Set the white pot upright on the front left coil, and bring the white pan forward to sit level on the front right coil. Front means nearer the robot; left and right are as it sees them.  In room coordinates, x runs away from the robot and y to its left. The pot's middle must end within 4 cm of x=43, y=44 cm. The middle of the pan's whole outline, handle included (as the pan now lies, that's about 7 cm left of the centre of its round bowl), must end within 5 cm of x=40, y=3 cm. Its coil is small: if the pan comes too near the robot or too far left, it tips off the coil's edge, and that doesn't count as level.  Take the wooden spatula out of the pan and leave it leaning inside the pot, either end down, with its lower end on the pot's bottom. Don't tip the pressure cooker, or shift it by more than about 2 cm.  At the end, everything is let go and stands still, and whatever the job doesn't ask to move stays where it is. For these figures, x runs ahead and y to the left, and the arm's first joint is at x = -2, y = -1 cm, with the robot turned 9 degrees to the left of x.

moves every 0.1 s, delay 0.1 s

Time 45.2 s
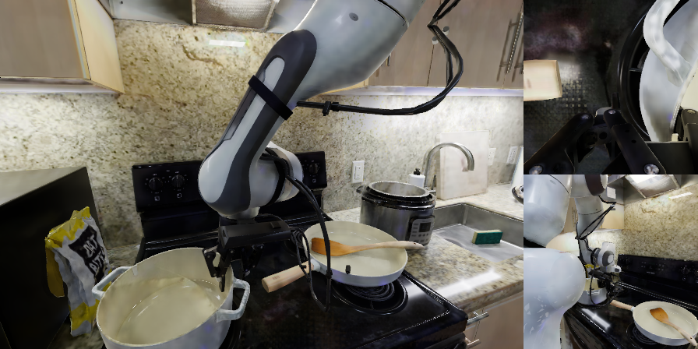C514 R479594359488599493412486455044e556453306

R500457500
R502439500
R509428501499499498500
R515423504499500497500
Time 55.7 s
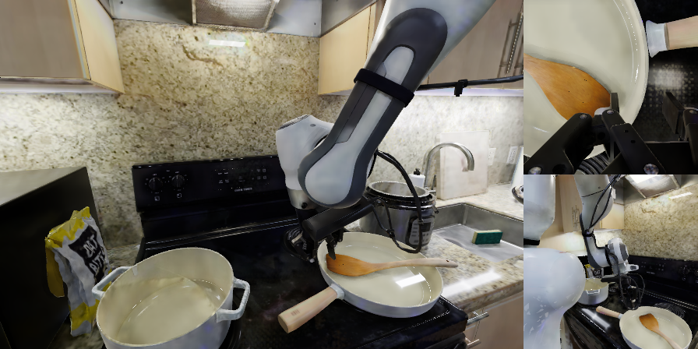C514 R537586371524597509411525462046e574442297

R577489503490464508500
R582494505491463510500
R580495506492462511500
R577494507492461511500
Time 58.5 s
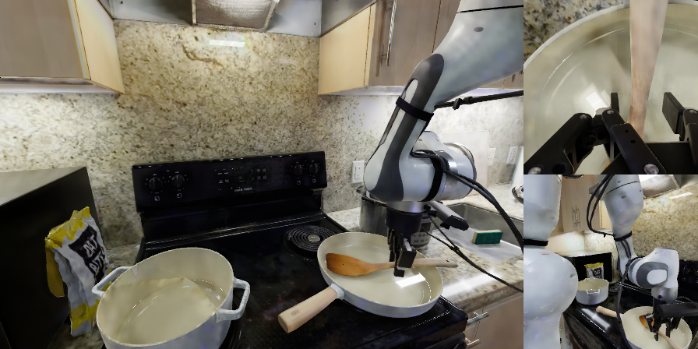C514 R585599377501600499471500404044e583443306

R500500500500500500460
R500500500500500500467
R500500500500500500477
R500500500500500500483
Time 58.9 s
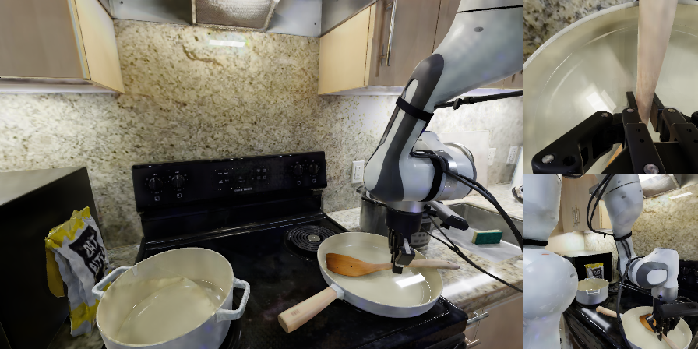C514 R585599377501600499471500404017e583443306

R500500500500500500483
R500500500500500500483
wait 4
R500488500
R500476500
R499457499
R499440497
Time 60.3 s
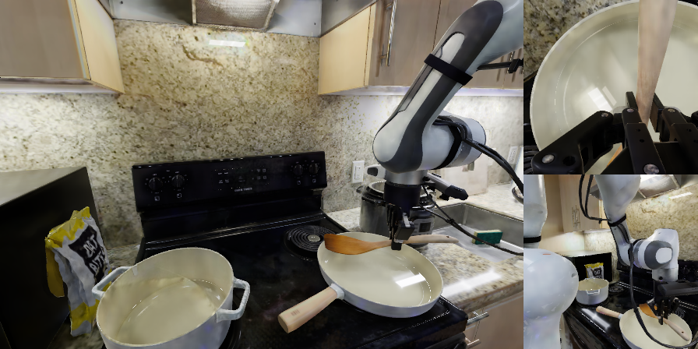C514 R582581378502600500474500404017e591438292

R427452466498499493490
R424457466498499492490
R426461468498499491490
R429462471499499490490
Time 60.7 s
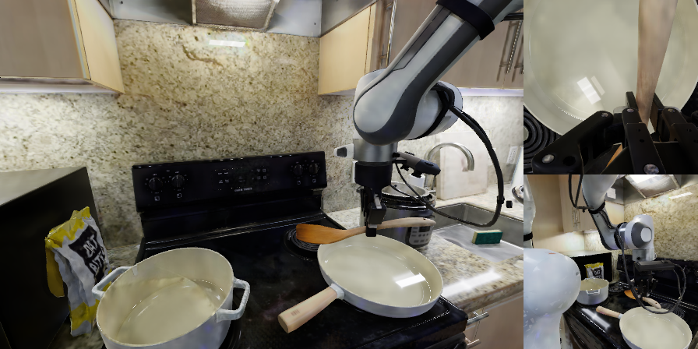C514 R559568370506600498477499403017e594436280

R430467472499499490490
R429471473499499490490
R427478474499500489490
R424485475499500489490
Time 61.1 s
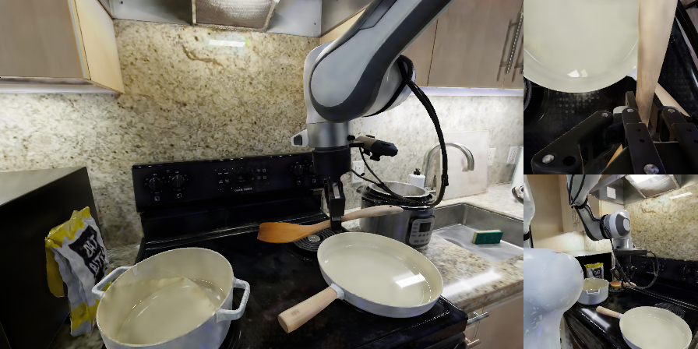C514 R535558361512599497481500402017e591436278

R421493476499500489490
R420499477498500489490
R419503477498501489490
R418504478498501489490
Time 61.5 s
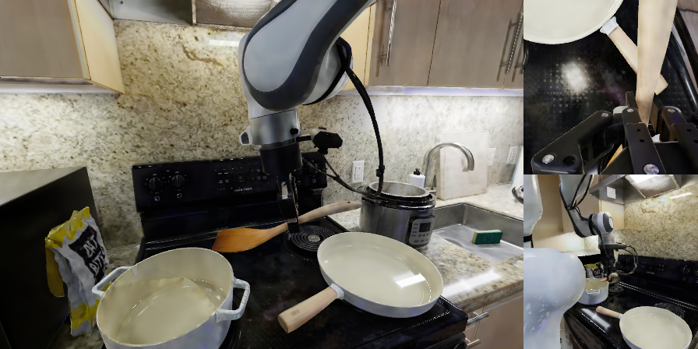C514 R511555352519598497486500401017e581437283

R420504479498501490490
R422503481499501490490
R437502487499502491490
R451501492500503492490
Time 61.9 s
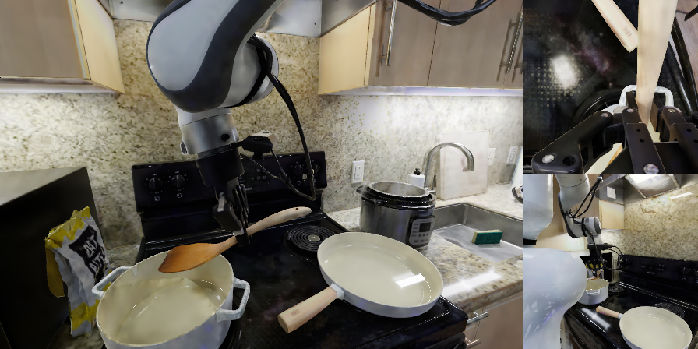C514 R487556344526597495489498401017e566442291

R472500499501503493490
R488499504502503494490
R498498505502503495490
R503496505503504495490
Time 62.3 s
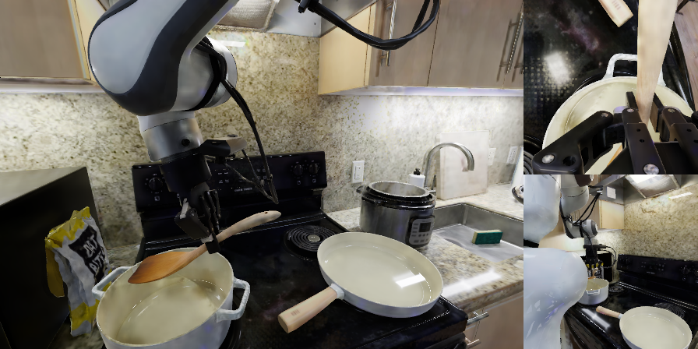C514 R476557342528596494490496401017e557447295

R505496504503503495490
R506496503503503496490
R505497503503502496490
R503499503503502497490
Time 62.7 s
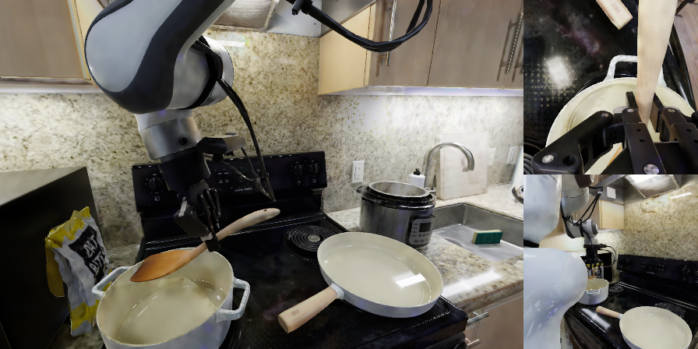C514 R477556342530595494488497401017e556448295

R502500502
hold
hold
hold
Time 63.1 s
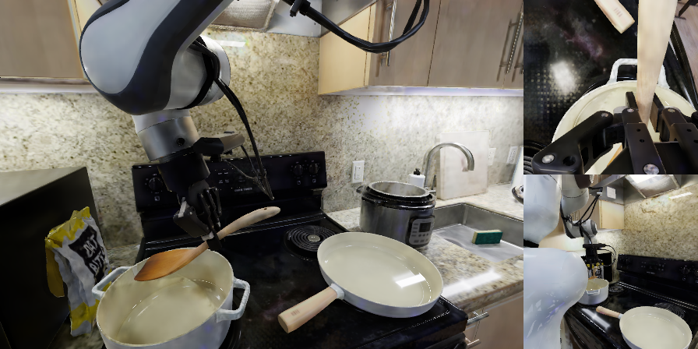C514 R477556343532595495486500401017e556448295

hold
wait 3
R497510500
R495520500
R491534501
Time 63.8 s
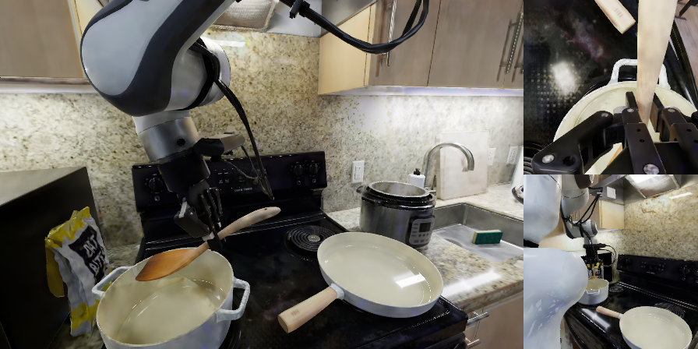C514 R477557343533594495486500401017e555449295

R487546502
R485552503
R484553504
R486544504
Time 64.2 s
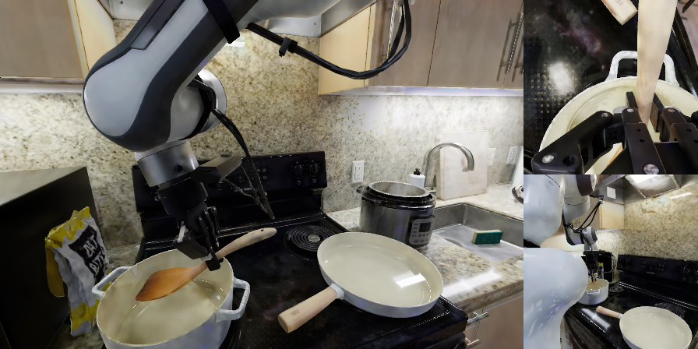C514 R475569343534594495486499401017e551452298

R488534504
R490526504
R492521503
R493519503
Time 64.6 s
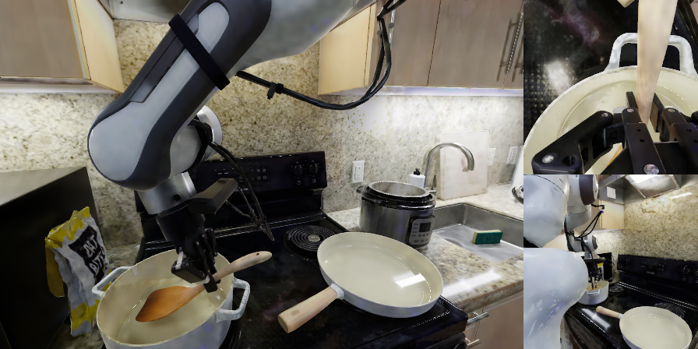C514 R473579343534594494486499401017e546457301

R495520503
R495520502
R496521502
R496515502
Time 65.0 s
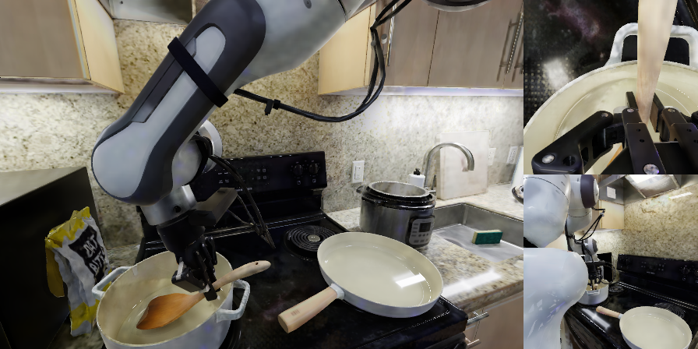C514 R473584343534594495486499401017e544459302

R496510502
R496505502
R496502502
R496502502
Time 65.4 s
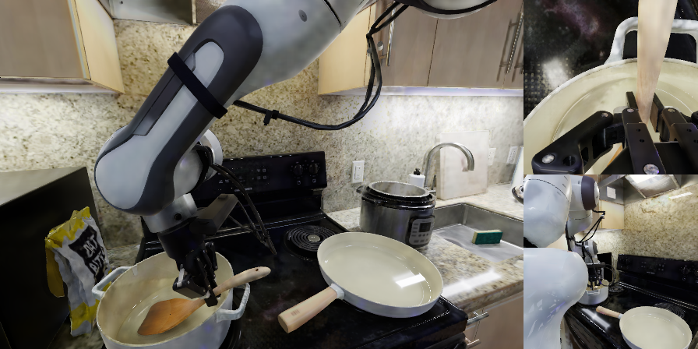C514 R473587343534594494486499401017e543461303

R496502502
R498502501
hold
hold
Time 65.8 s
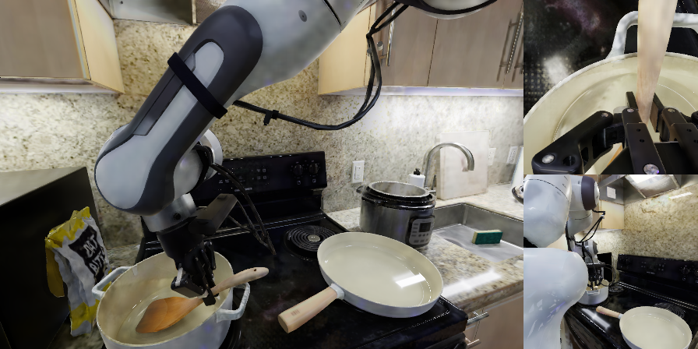C514 R472587344533594495486500401017e543461303

hold
R502501499
R502500499
R502500499
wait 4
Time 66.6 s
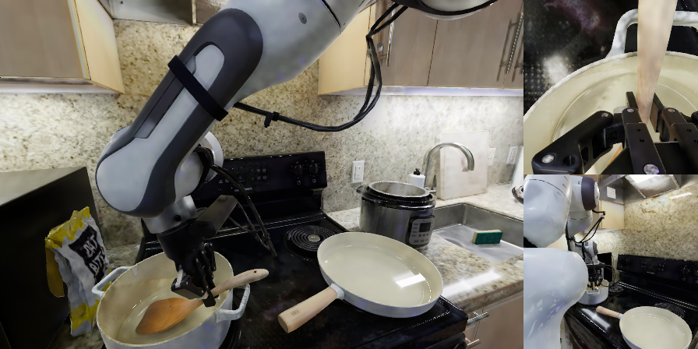C514 R472588344532594495486500401017e543461303

hold
R501498500500500501530
R501498500500500501530
R501498500500500500529
R501498499500500500520
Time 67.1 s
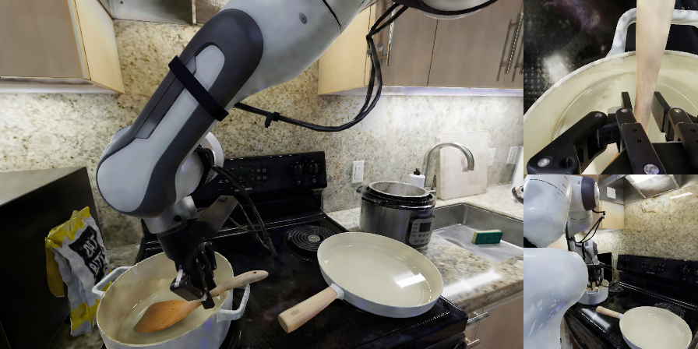C514 R472588344532595495486500401030e543461303

R501498499500500500511
hold
hold
hold
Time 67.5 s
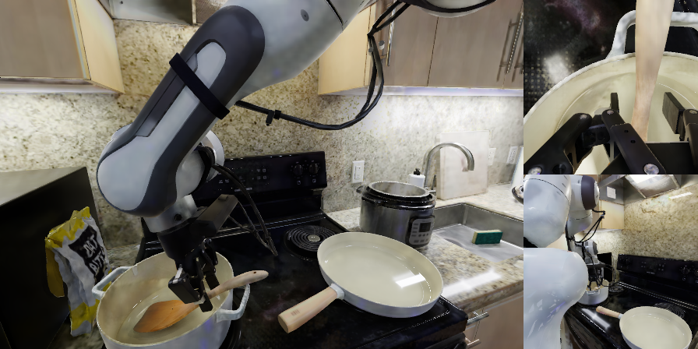C514 R472588344532595496486500401046e543460303

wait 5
R496489500
R492478501
R488462501
R485450501
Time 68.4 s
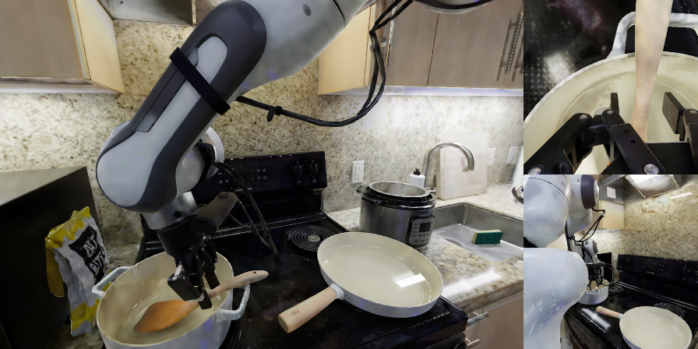C514 R471585344531595496486501401046e544459302

R485437499
R487430498
R490438497
R492449496497499499500
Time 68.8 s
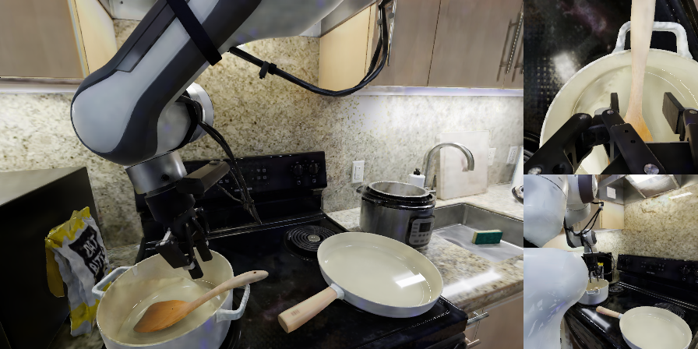C514 R468568345531595498486503401046e547456300

R494470495496499499500
R495487495495499499500
R495497495495499499500
R496501495495499499500
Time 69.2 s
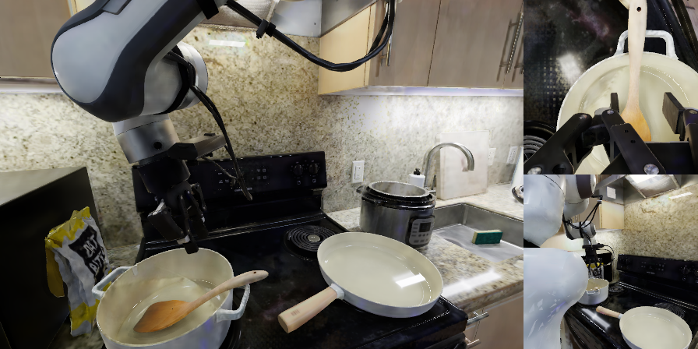C514 R468557346531595499485504401046e550453298

R495501495495499500500
R495501495495498500500
R495501497496498500500
R495501499
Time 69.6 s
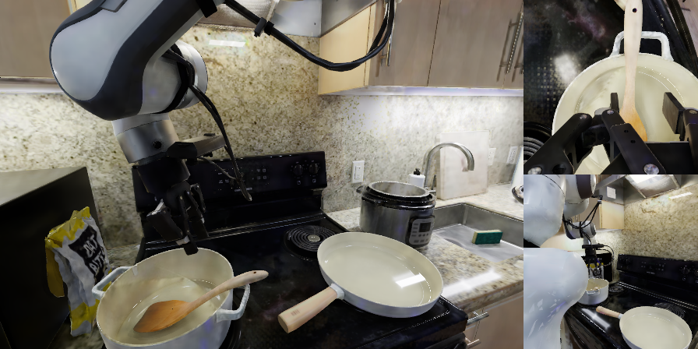C514 R467557344532595497486501401046e549453298

R496502500
R497502501
R499501500
hold
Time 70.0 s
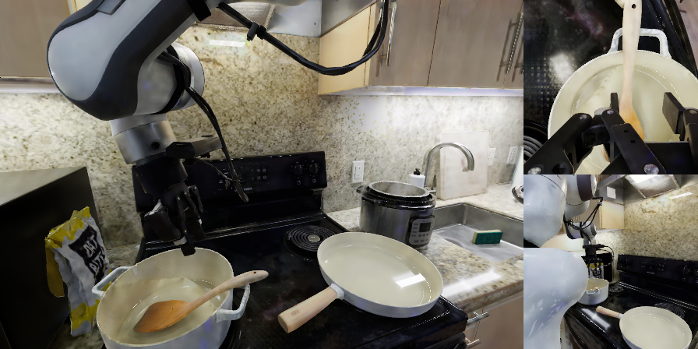C514 R466558344532595495487499401046e548454299

hold
hold
hold
R502499500
R502499500
R502499500
R502499500
R502499500
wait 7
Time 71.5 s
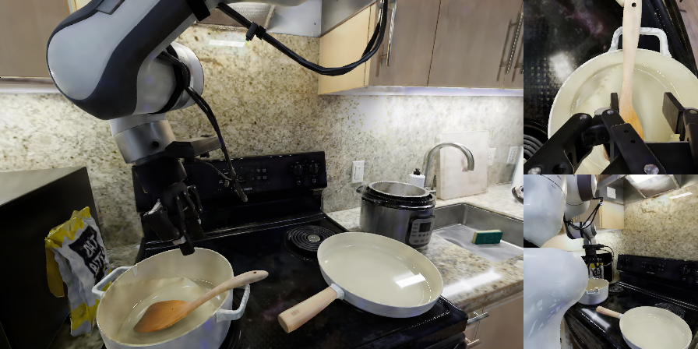C514 R466557344532595495487499401046e548455299

hold
hold
hold
hold
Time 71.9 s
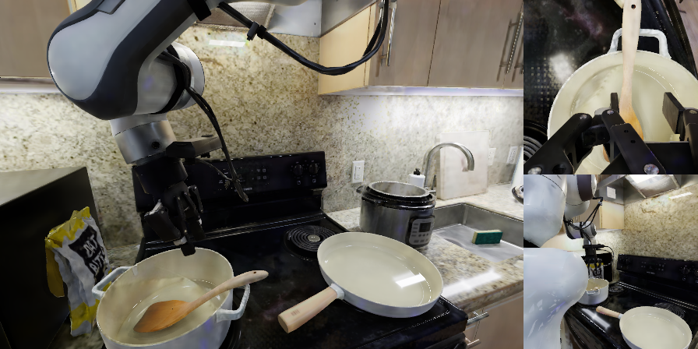C514 R466558344532595495487499401046e548454299

done
